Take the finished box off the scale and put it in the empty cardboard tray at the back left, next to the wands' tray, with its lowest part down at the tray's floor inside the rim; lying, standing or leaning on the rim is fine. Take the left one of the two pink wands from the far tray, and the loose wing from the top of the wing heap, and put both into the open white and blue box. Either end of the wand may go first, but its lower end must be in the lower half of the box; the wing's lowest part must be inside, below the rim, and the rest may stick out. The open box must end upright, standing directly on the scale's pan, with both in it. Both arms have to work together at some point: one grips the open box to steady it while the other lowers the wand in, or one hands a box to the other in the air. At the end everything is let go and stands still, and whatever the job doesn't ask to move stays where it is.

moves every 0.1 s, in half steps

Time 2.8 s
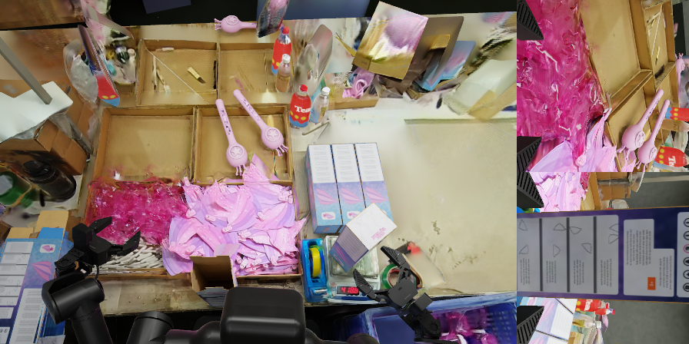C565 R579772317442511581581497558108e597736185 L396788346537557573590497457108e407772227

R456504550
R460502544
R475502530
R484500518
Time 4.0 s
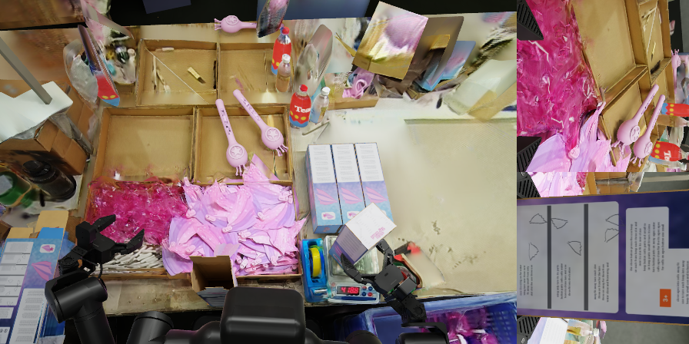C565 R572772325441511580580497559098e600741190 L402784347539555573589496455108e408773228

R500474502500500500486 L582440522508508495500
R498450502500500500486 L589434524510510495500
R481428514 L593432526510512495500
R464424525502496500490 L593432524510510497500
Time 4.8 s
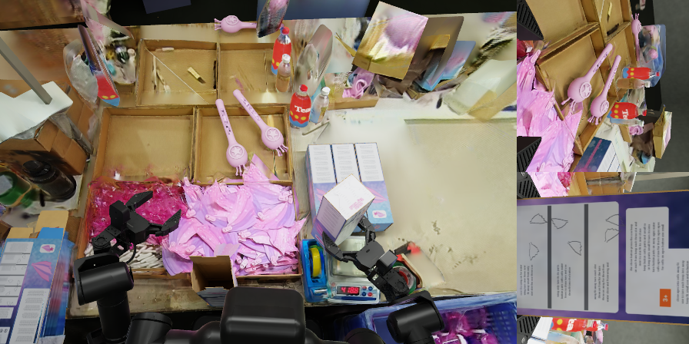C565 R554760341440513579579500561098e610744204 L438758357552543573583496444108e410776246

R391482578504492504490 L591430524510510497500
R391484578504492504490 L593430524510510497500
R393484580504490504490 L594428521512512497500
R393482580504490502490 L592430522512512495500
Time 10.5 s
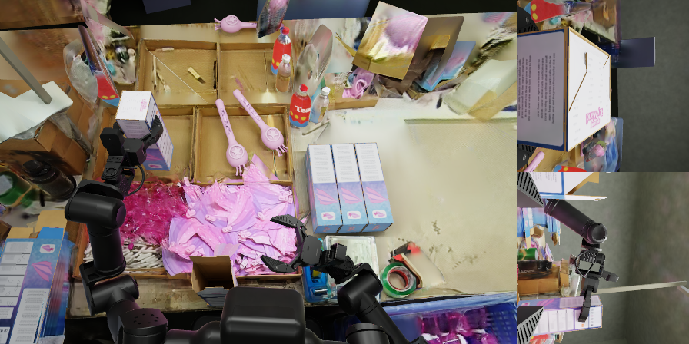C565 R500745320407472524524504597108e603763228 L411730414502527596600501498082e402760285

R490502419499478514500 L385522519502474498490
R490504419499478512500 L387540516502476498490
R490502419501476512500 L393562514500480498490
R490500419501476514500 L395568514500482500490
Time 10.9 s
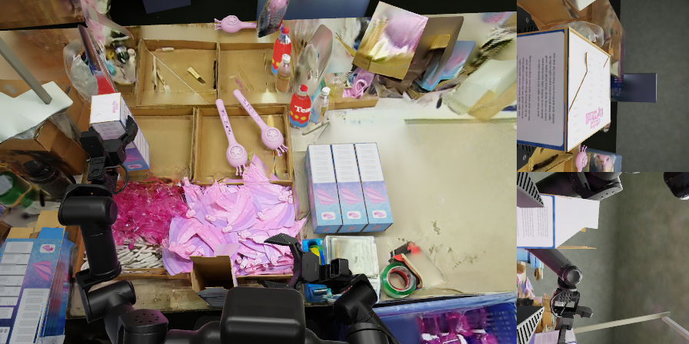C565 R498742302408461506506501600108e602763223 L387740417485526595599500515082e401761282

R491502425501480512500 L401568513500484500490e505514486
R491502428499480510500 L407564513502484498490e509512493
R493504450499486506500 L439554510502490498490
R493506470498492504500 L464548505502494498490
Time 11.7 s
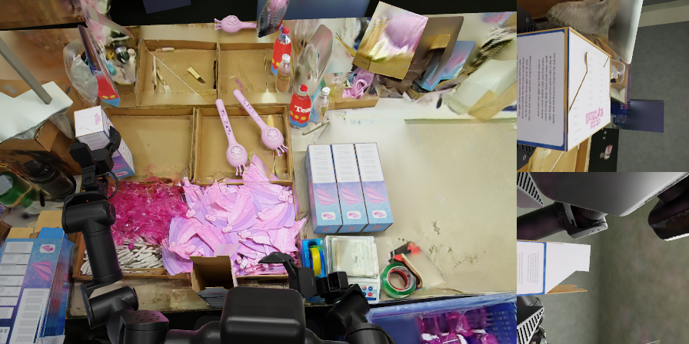C565 R496740288412454493493498600108e600763219 L367759419474527593596500527082e402764278

R498512502 L510496503
R498512502 L510496503
R498510502 L510496503
R500506500 L508494503
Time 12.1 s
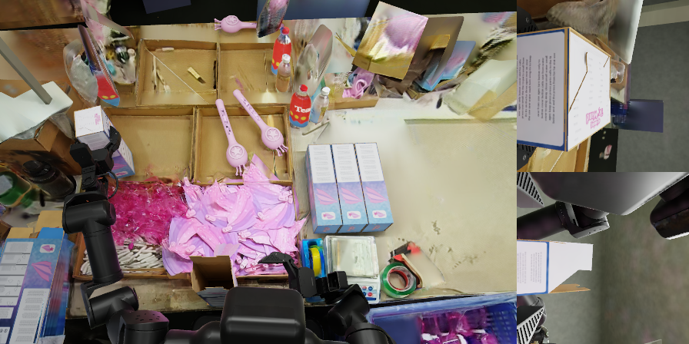C565 R496741288411454494493499600108e600763219 L367759419474526593596500527082e402764278

L508494501
L510496501
L508496501
L506496501
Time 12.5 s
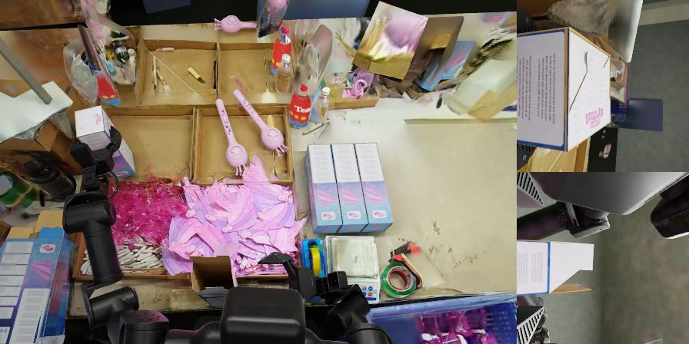C565 R496741288411454494493500600108e600763219 L368759419475526593596499526082e402764278

L504496502
L502496502
hold
hold
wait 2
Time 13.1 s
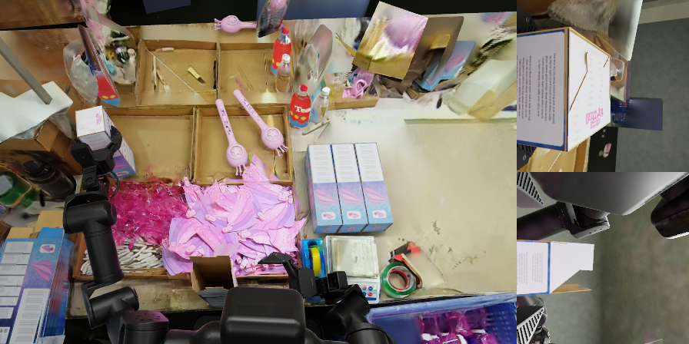C565 R496742288411454494493500600108e599763219 L369759420475526593597499526082e402764278

R490498505 L500498500500500502526
R479494510500504500500 L500498498500500502526
R455486518500508502500 L503496484500500500522
R437480518500508502500 L503502470496500500510
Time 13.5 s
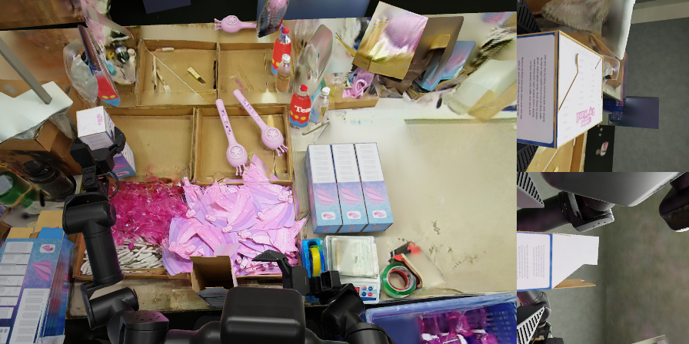C565 R490741291411455497497501600108e595766220 L370756418475525594597499526107e402765276

R427474511 L512496439
R422474505 L520490416
R430474500 L520488410
R438476500 L516488414
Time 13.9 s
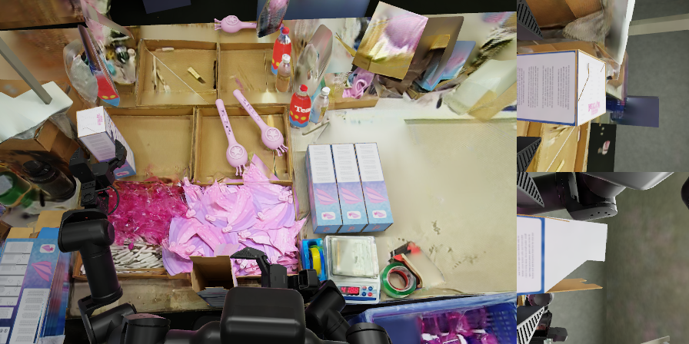C565 R475738292411455498498501600108e586772223 L374752403476525594597500525108e402769266

R460482500 L511496441
R478486500 L505502465
R490494501 L501510484
R496496500 L497510492
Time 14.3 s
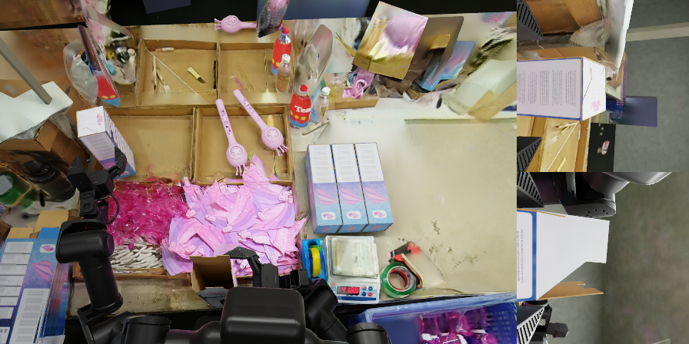C565 R470736291411455498497500600108e582774224 L375750397475525594597500525108e403771262

L498514496
L500514496
L500512498
L498512498
L498510498
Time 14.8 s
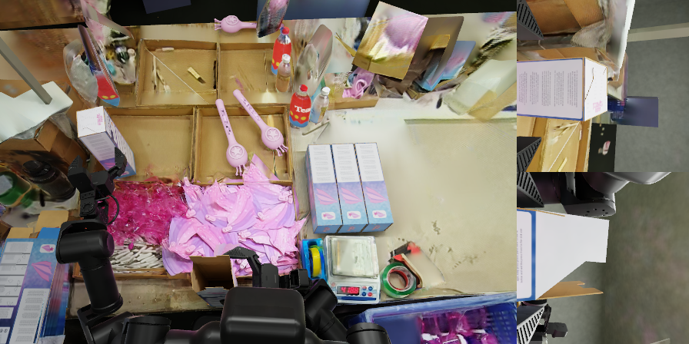C565 R470736292411454498498500600108e582774224 L375751397475525594597500526108e403771261

L500508498
L500504500
hold
hold
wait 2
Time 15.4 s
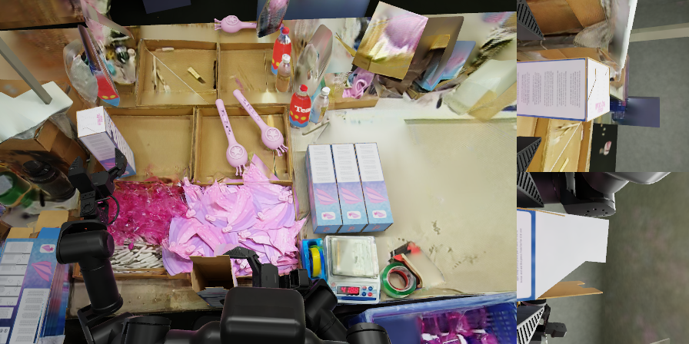C565 R470736292411454498498500600108e582774224 L375751396475526593597500526108e403771261

R500500500500500500462 L506500495498502500460
R500500500500500500462 L513502493496506502460
R500500500500500500467 L529498483492516505460
R500500500500500500482 L542500474487524507460
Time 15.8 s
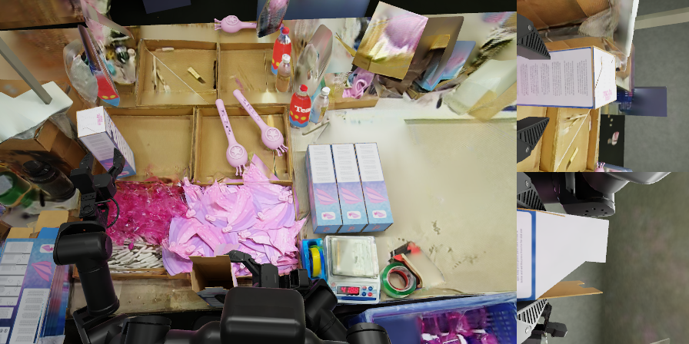C565 R470736292411454498498500600087e582774224 L380753394483531594598503517067e400769259

R500486500500500500485 L545500470483528512460
R500472500500500500485 L551502467481530512465
R507436505500502500485 L551502465481530512478
R509408511 L553500465481530512490
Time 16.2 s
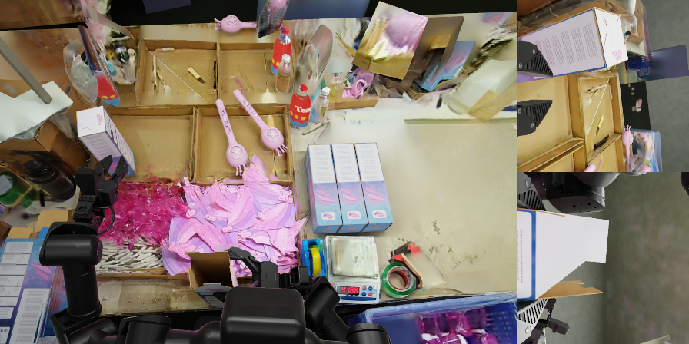C565 R470728293411455500499502600087e583774226 L391754387501543590599511494028e390761257

R526406538504508502490 L553502467481530512500
R540420565504512502490 L553502467481532512500
R553438592506518499490 L553504467481532512500
R562446609508524499490 L553506467481530512500
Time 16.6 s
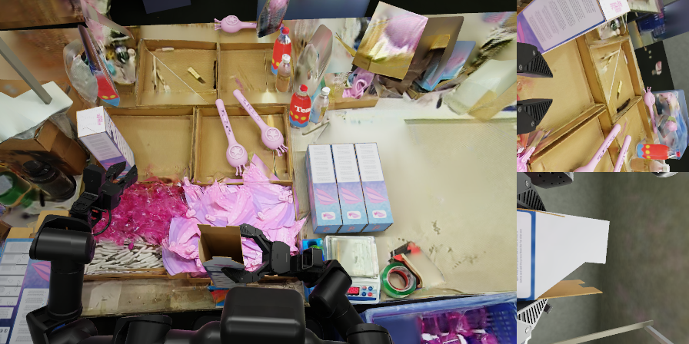C565 R478714308411455508509500600087e584774235 L402755380517556581594516470027e380750257

R561464615513532493490 L555508465481532512500
R561474617521540486490 L555508465481532512500
R563482619528548481490 L555508467481530512500
R563488621532554477490 L555508467479532512500e465416515
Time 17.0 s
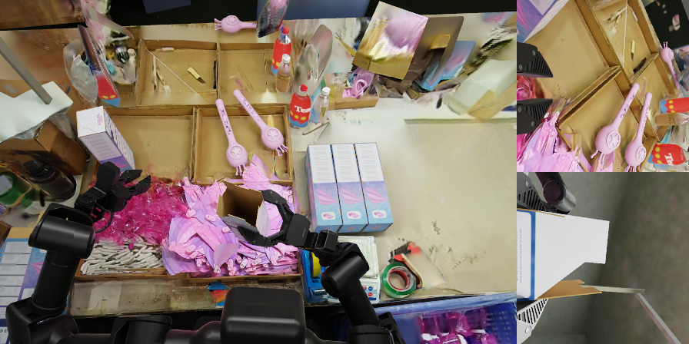C565 R491710333412462529538482591086e585774244 L415757373530569566583516446027e373737259

R563490619534554477490 L553504467481532512500e467406517
R563488617534554477490 L549506469481530512500
R563500615532552475490 L553510467479530512500
R560508611530550473490 L549506467481530512500
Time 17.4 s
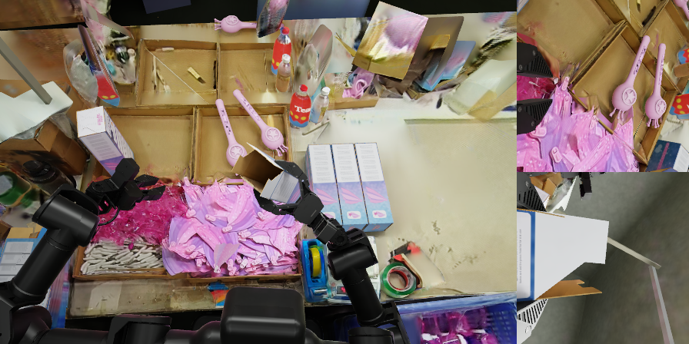C565 R504709357423467554563453562086e586773251 L428758365538579547566512426027e369714264

R558534609523546472490 L545506468481530512500
R554554603519544470490 L535512469481528516500
R552570604515542468490 L549520463477532514500
R549574600513540467490 L553514463479532510500
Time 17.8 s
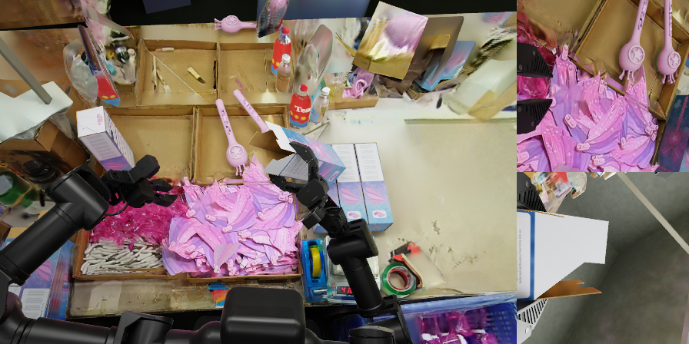C565 R516721380437474574565431531086e586772257 L437759358539588527547506412027e374682270

R553574599513542467490 L553510467481530510500
R551574598515542466490 L555508467479532512500
R545568590513536471490 L551506469481530510500
R540562583510532475490 L546506474485526507500
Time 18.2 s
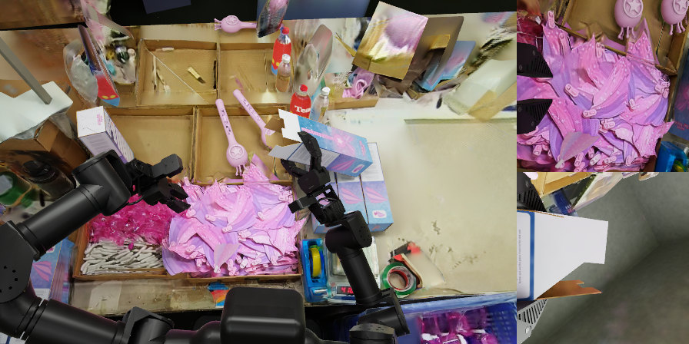C565 R526736399456478587553415505086e585771263 L448760351536593506527495404027e383672280

R527540556506522483490 L529506483491516507500
R513522531503512492490 L519502490494510505500
R505506514502506496490 L510502495496506500500
R503502506 L504500500
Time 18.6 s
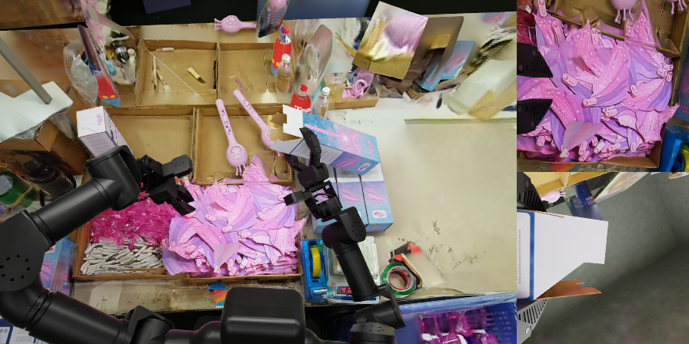C565 R529740405462479590547412499086e583770266 L451761349534594500521492403027e387669284

hold
hold
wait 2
L503504494502508500500
L505508487504516502500
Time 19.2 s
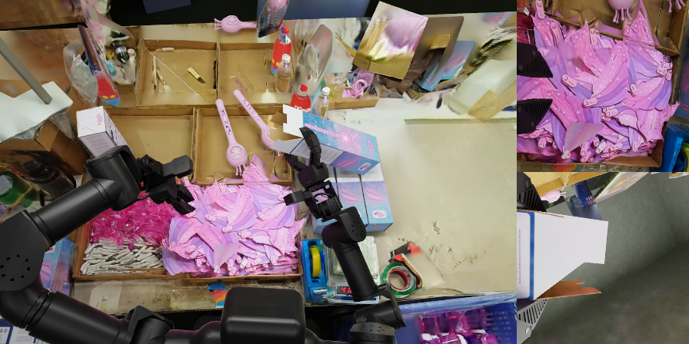C565 R529740405462479590547412499086e583770266 L451761349534594500517494402027e387670284

L511520469504536504500
L516528458506552503500
L519534448506562503500
L519538446509566505500
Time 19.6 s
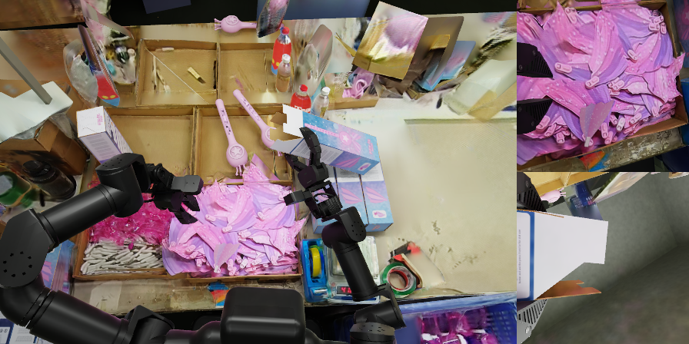C565 R529740405462479590547412499086e583770266 L454766341529596494477501403027e387672286

L521538444509568505500
L521538444507568505500
L521536446509568505500
L521534446508568503500e510516523
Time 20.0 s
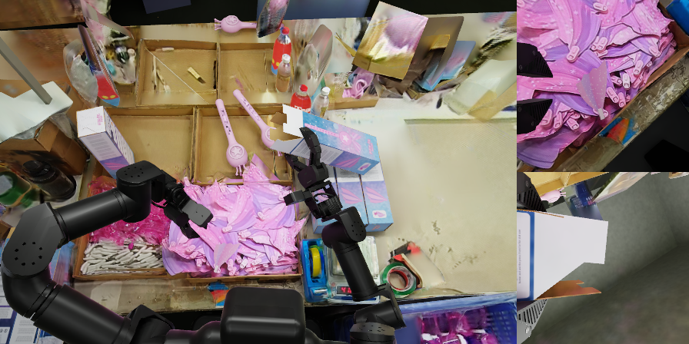C565 R529740405462479590547412499086e583770266 L457774331520597489432505427027e389673290

L521534446508568503500e515514527
L521536446509568505500
L523534446509570505500
L523534446509570505500
